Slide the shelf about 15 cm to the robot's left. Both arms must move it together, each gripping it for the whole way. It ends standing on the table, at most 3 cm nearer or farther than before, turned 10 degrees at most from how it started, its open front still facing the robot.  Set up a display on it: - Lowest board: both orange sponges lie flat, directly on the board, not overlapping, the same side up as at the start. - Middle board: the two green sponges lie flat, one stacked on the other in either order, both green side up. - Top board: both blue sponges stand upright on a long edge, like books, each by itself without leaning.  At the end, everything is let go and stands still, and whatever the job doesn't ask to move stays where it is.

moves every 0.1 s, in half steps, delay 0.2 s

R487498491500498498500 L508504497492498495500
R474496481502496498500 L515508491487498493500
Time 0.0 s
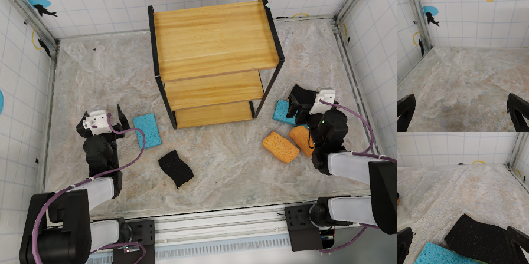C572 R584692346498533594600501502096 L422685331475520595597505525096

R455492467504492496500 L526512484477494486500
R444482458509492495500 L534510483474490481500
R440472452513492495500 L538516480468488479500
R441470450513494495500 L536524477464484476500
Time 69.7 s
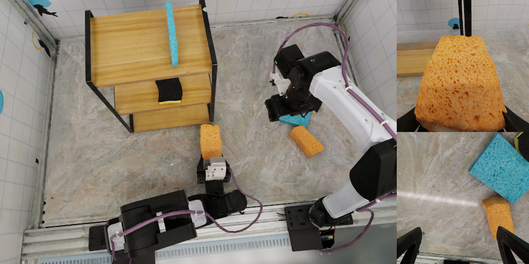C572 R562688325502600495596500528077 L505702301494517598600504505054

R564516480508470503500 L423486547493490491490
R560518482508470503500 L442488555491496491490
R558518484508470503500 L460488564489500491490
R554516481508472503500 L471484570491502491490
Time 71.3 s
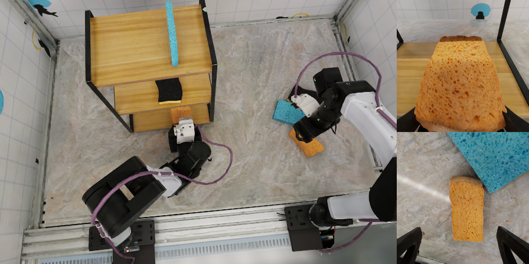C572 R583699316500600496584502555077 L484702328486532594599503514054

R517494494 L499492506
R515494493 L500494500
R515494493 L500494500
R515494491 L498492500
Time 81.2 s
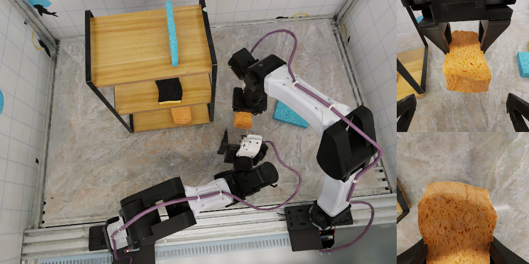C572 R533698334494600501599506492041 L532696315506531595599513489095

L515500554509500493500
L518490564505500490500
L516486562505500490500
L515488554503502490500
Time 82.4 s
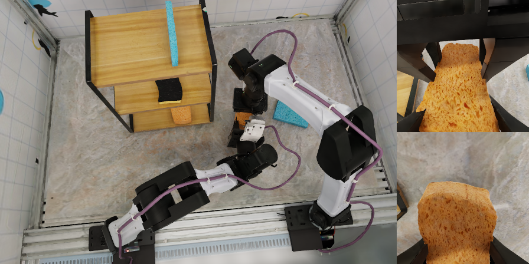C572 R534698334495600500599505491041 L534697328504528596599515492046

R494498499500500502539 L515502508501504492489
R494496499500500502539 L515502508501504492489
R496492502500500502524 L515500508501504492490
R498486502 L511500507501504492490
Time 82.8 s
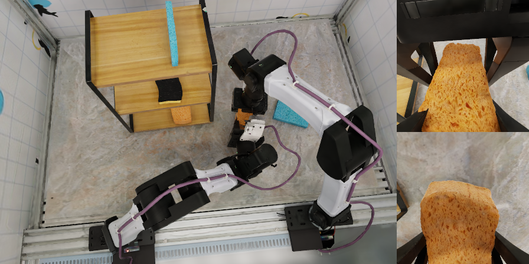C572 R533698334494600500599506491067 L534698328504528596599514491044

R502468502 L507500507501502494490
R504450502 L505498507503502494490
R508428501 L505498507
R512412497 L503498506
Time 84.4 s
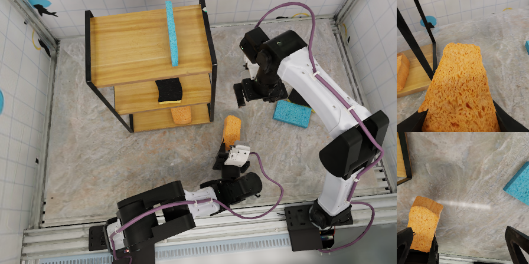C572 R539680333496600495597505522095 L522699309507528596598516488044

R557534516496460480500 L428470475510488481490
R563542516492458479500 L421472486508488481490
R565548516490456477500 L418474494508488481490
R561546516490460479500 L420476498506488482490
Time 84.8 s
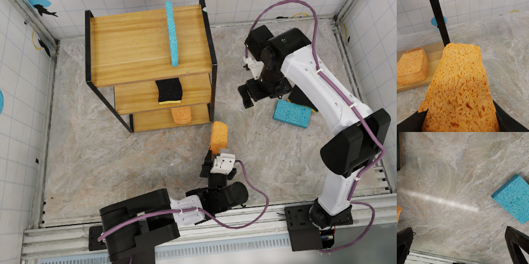C572 R543681335500600495592502539095 L512698304506526596599514491044

R561548514490460477500 L416476512506486482490
R561546516490458479500 L413478524504484482490
R559544516490460479500 L415484524504486484490
R560546520488458479500 L419490526501490486490
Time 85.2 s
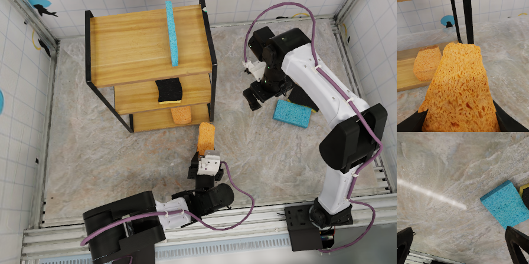C572 R548686337506600493584499555095 L501697304502525597599511495044

R560548520488458479500 L425492531499492488490
R559546518488458479500 L426494533499494488490
R558542520488458479500 L428494537499494488490
R558542520488456479500 L430498539499496488490
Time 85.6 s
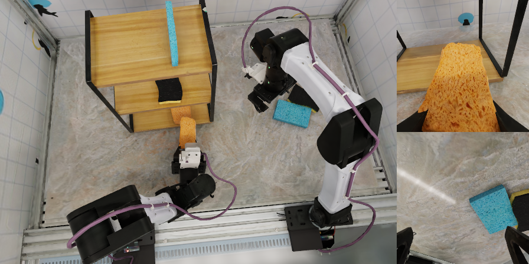C572 R553690338512599490573498569095 L487697309494526596600508504044

R558542520488458481500 L436498538499498490490
R556540522488458481500 L440498540499498490490
R554536521490462481500 L448500537499500490490
R550534521490464483500 L455502534499502490490
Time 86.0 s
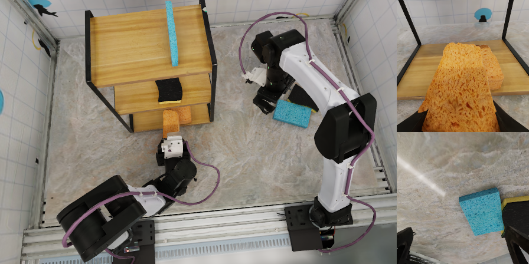C572 R558694340519597487559499581095 L474699316488529595599506511044

R544530518493470485500 L468504521501504492490
R540526518495474485500 L476508516498506496490
R538524518495478485500 L481510510498504496490
R537526516495480485500 L479508510
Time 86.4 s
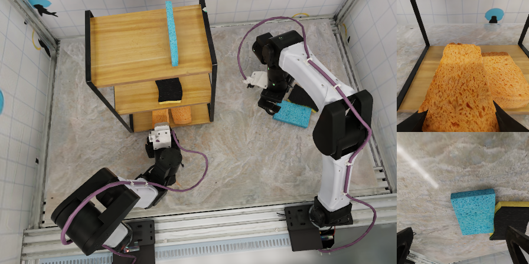C572 R561697341524596486547501588095 L467699323486531594599503514044

R537526516495484487500 L481508508
R535524515495486487500 L483506508
R535524515497486488500 L485502507502502496490
R533524515497486488500 L487500507
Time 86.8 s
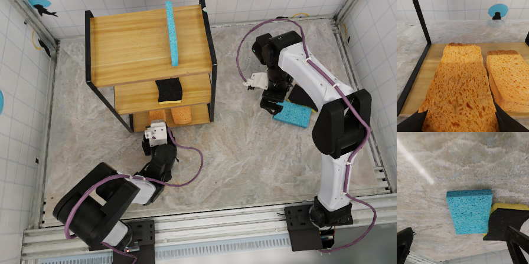C572 R562698341526595486540502591095 L463701325486533593599503514044

R533522515497488488500 L487500507502502496490
R533522513497490488500 L487498507
R531522513497492488500 L494494503
R529520513497492490500 L498492502505502494490
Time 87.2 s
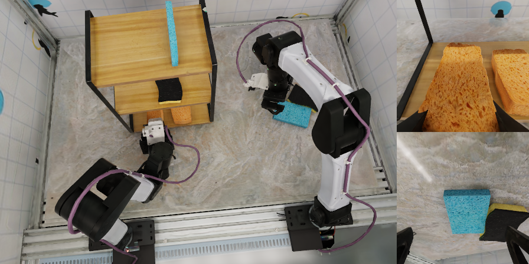C572 R563698342528595487537502593095 L461703326485534593599503514044

R529518513499494490500 L500492500505502494490
R527518513499494490500 L500492500505502494490
R527516513499496490500 L500492500505500494490
R527516513499496490500 L500492500504500496490
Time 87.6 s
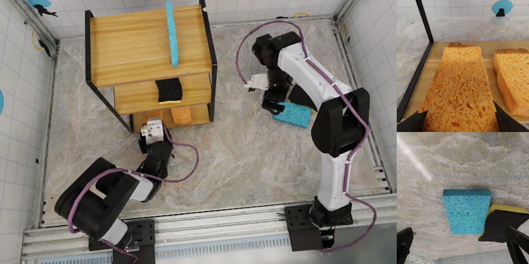C572 R564699342529595486535503594095 L461703327486534593599503514043

R527516513499496490500 L498492500505500494490
R527516513499496490500 L498492500505500494490
R527516513499496490500 L498492500505500494490
R523514512501496492500 L498492500505500494490
R515508510502496496500 L498492500505500494490
R509502507 L498492500504500496490
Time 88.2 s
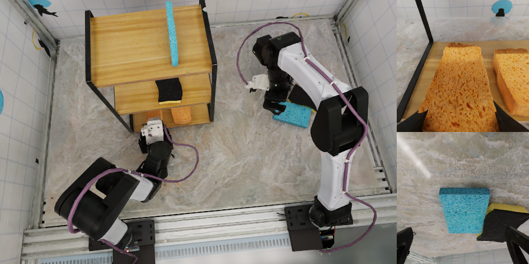C572 R566701343531594485535503594095 L461703327486534593599503514043

R508502503 L498494498
R508502501 L498496498
R508502501 L498498496
R508502499 L498500496
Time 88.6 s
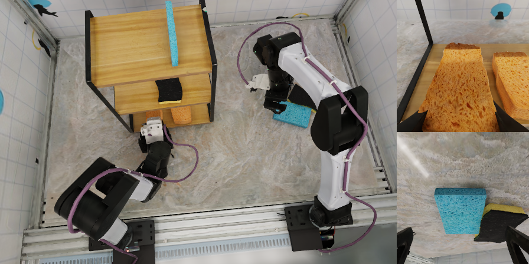C572 R566701343531594487534502594095 L461702327486533593599502514043

R508502499 L498500496
R508502499 L498500496
R508502499 L498500496
R508502499 L498500496
R508500499 L498500496
R508500501 L498500496
R506500499
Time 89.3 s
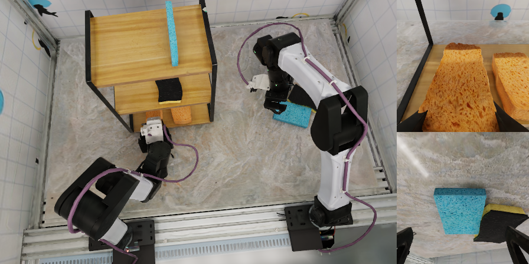C572 R566701344532594487534502594095 L461702327486532594599502514043

R506500499
R506500499
R506500499
R510518497 L499504506
R513534495500500498500 L499510514500496498490
R514548497 L497518526500494498490
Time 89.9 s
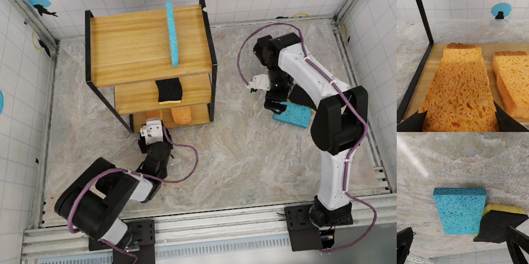C572 R566702343532594487533502594095 L461702327486533593599502514043

R512550503504498498500 L496526538500492498490
R509548507 L499522548504490496490
R507548507 L503516553507490495490
R505542509 L504512545507490495490
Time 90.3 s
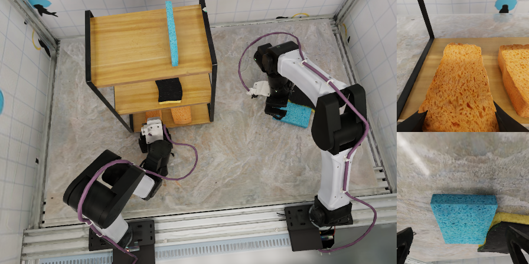C572 R569709341533593485534504594095 L459707329484535592599504516043

R505538509 L500508538507490495490
R505532509 L497506528506490497490
R506532505 L496508522504492496490
R506530501 L494504518504492496490
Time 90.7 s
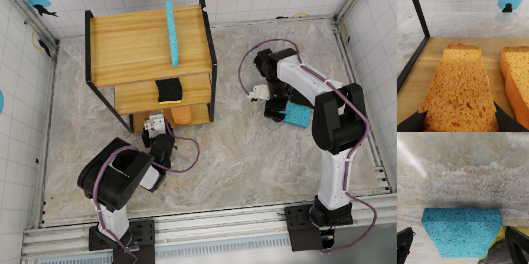C572 R569715342533593487533502594095 L460710334482534592598502518043

R506528499 L494502516504492498490
R506524499 L494500516504492498490
R506522501 L495500514504494498490
R504522498498500500464 L495500512504494498533
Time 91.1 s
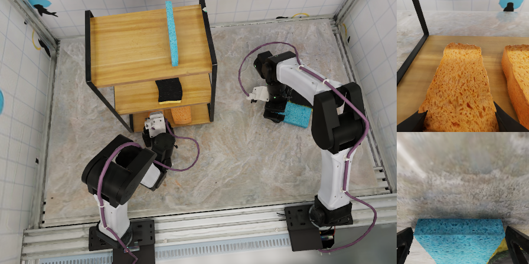C572 R570717342533594488533501594095 L460711335482534592598502519043

R504522496496500500464 L495500512504494498533
R503522492494500499481 L495502512504494498521
R503524492494500499493 L495504512502494500500
R503506492494500499493 L496500500502494500500
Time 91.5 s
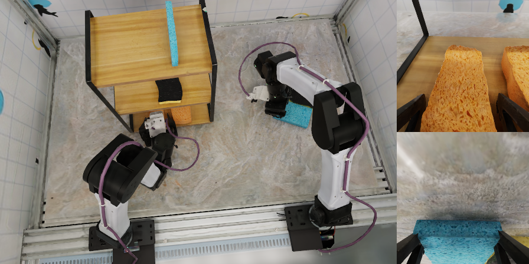C572 R570718343534594489532499595067 L460711335482533592598501519074

R503490494494500499493 L499494492502494500500
R503472492 L503490472502494500500
R503454492 L504486454502494500500
R503434492 L510478435502494498500
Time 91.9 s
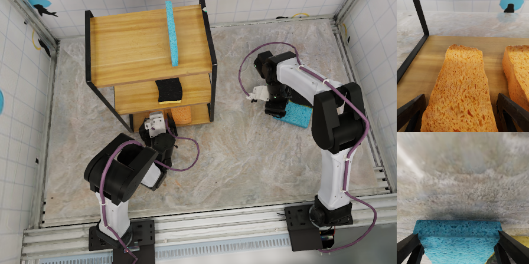C572 R570717343534594489532499595067 L460712335481534592598501520075

R503418490 L511470431504492498500
R500412484496504502490 L511472431504492496485
R496408478495506506490 L507482430502492498485
R491410471497512510490 L506490434500492498492
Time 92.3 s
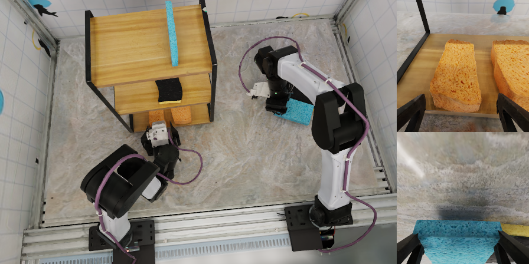C572 R570712344534593488532500595067 L464708325484532593598499517071

R483410468501516514490 L508490438500494496500
R475416463502524516490 L511490445503494492500
R468422459502528520490 L513490447503496492500
R460430458500532524490 L515492451503496490500
